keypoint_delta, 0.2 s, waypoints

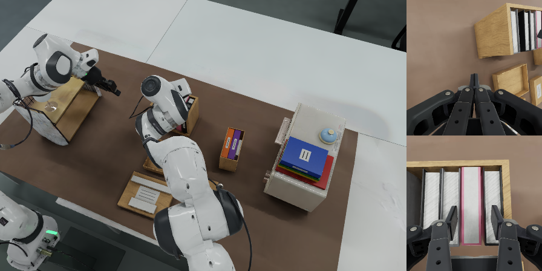R -97 1019 740, 19 88 44, 92 0 -39, 44. L -364 988 780, 54 84 1, 75 -48 -46, 1. Camera 1189, 0 87 50, 100 0 0

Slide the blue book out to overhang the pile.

R516470493494502499503502496 L500500500504498498497502502
